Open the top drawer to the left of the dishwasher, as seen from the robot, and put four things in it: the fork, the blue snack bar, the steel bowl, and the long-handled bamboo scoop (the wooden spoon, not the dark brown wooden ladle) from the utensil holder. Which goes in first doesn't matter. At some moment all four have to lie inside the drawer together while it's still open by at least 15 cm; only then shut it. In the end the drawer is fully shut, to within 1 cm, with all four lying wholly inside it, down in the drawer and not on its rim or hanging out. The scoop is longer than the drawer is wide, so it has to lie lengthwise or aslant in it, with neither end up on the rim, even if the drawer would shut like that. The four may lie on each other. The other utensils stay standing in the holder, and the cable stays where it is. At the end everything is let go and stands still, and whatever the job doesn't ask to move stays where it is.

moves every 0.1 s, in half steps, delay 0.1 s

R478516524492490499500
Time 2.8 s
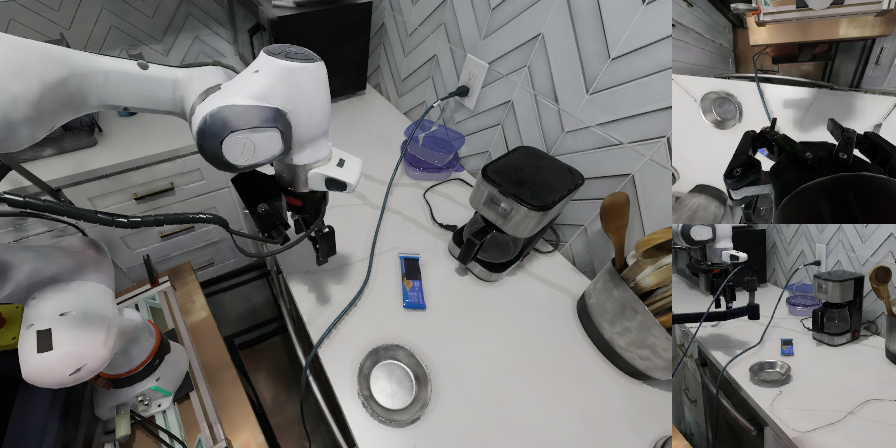C549 R490631339500600491450507586084e381541299

R457532547484480497500
R425558583471466492492
R405574605463458488492
R390584618459452485481
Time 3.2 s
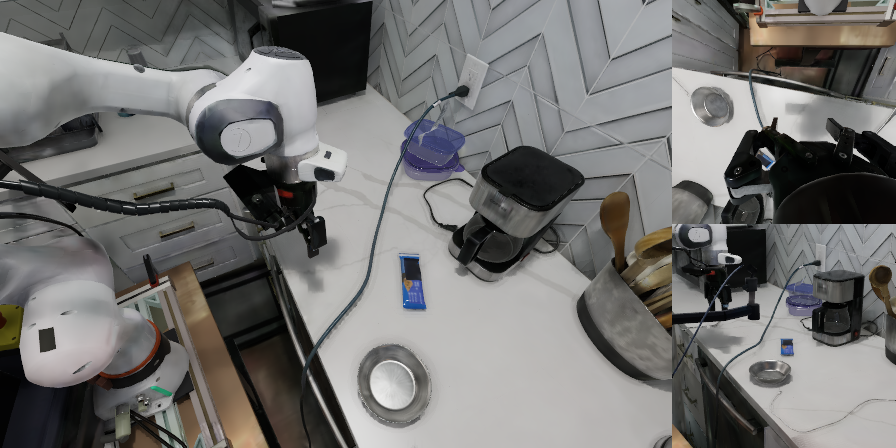C549 R481637349502598481439516578075e381541300

R386588618459450485487
R385588616461450483477
R389588614461450483487
R391588615463450480474
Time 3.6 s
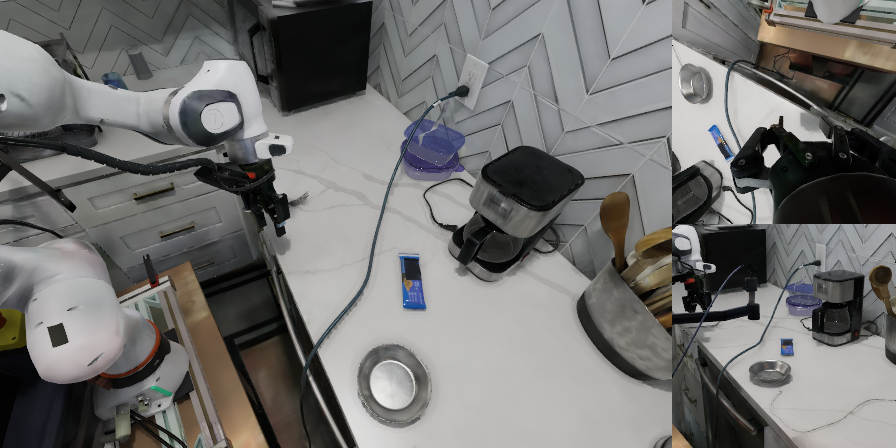C549 R461650368516592464423535553053e383540305

R392592619465450482483
R396594625469452482475
R401596633471454482482
R409600638473456484491
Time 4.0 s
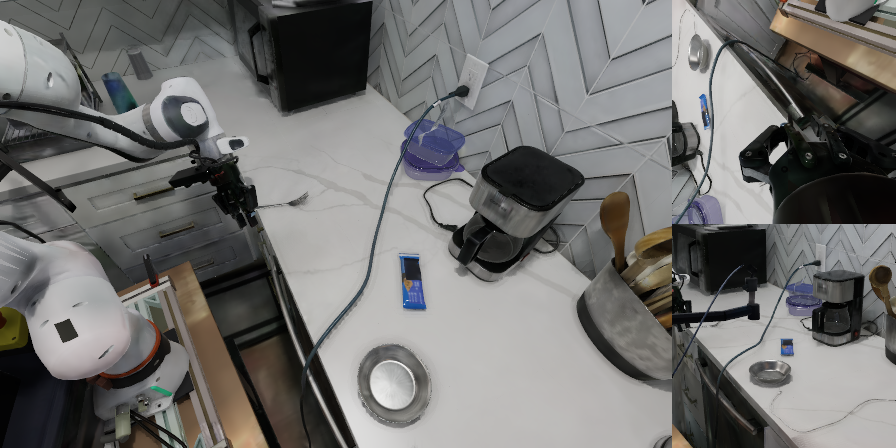C549 R443663384538582456417551524025e392540318

R413604640473460484500
R424614649471460484500
R430624659471462482500
R445632666469464482500
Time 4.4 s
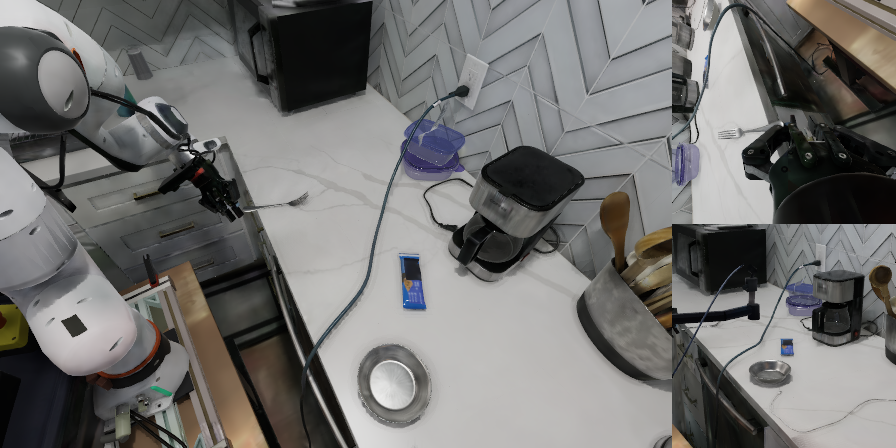C549 R430676403557571459421561495024e406549342

R457638671467466482500
R478624656467472486500
R491608641467478488500
R503570598476488494500
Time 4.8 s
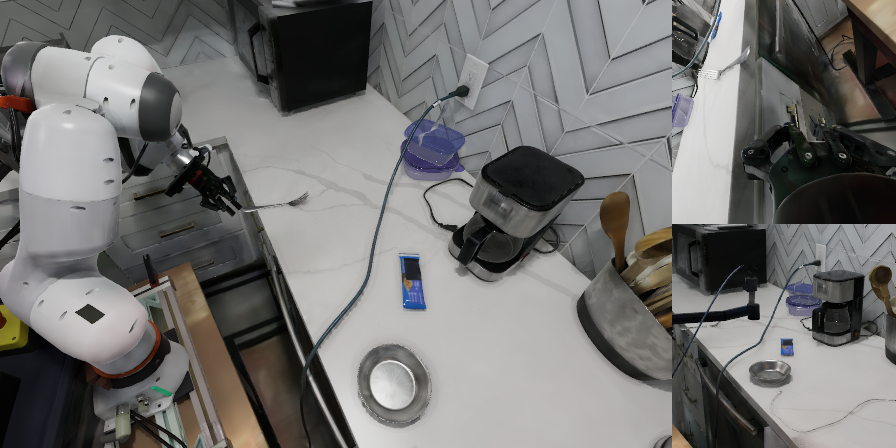C549 R424694424569562462428564472024e414568368

R508534564484496495500
R512504535490500497500
R513488521494500496500
R511482515
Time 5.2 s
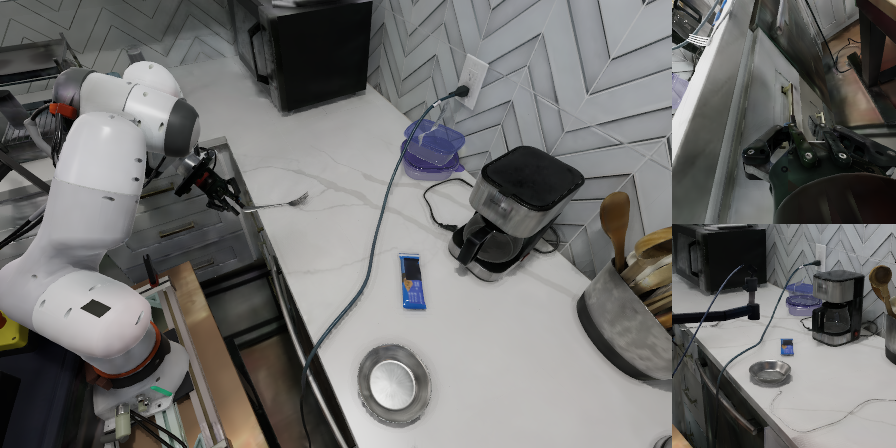C549 R424700430570559460429562468024e413580377

R509484511
R507490508
R504496504
hold
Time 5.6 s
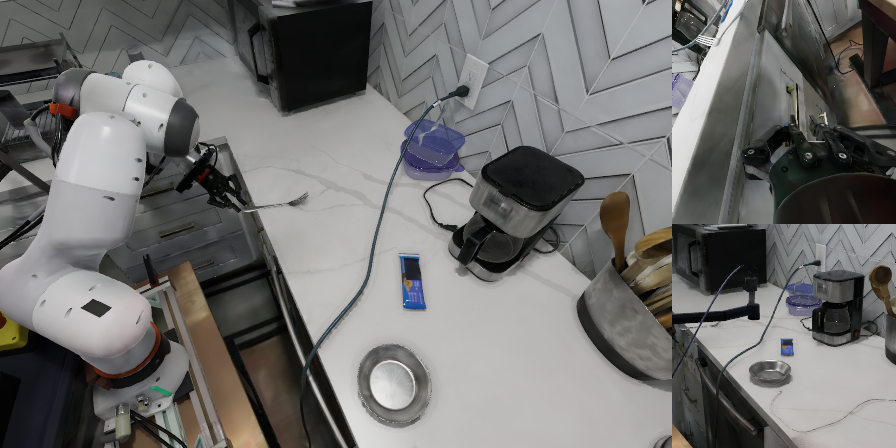C549 R425698432571558459430563467024e413580377

hold
hold
hold
hold
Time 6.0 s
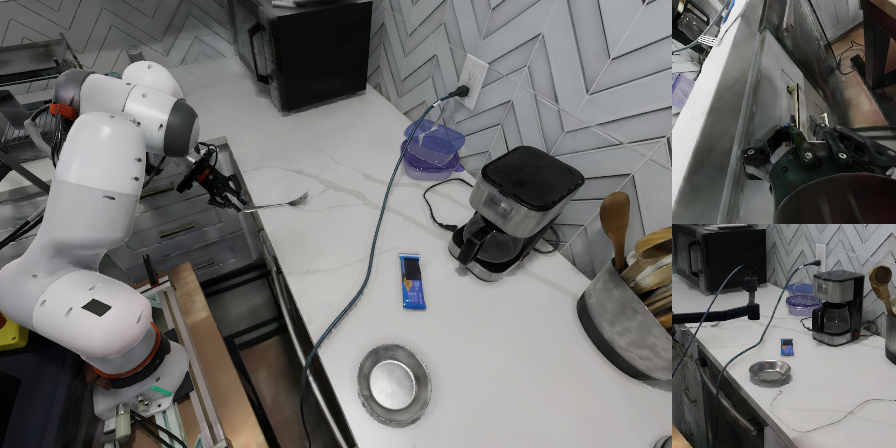C549 R425698432571557459430563466024e413581377

R517512487
R536524472
R546534465
R548540463
R536538472504500504500
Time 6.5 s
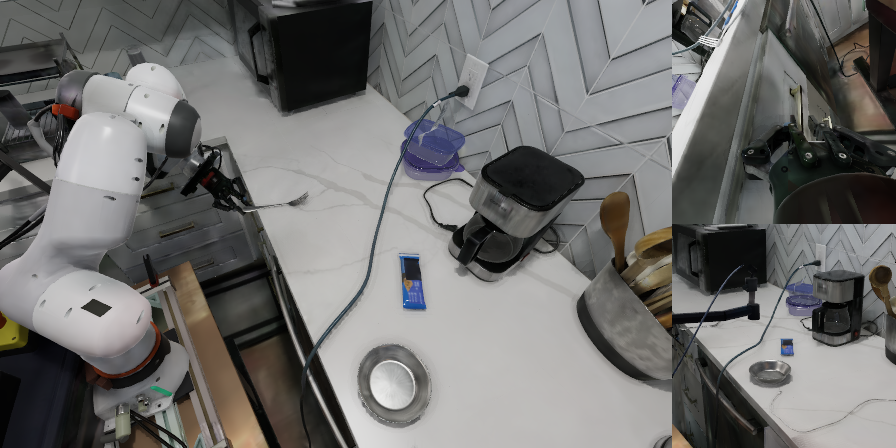C549 R431701428572555458431564465025e414581377

R525532478506500506500
R511522485506500506500
R507514491508500505500
R506512494508500503500
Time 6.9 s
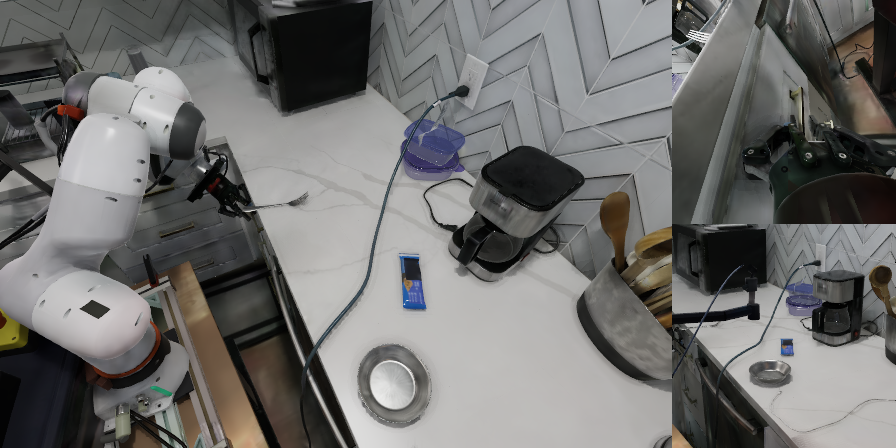C549 R433703426572555457431563464024e416581377

R506510494508500503500
R506510494508500503476
R506510494508500503476
R504506494506500504480
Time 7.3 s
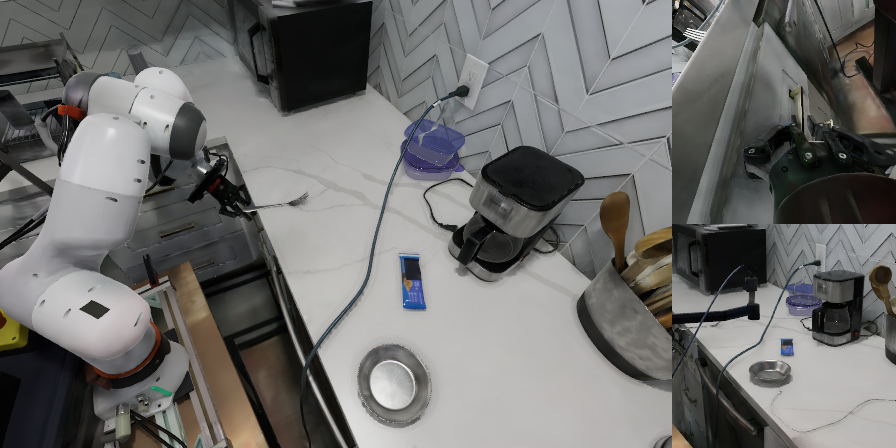C549 R434704427572556459431563465012e416581377

R499502492504500504489
R499502492502500502489
R499502492500502502488
R499502492
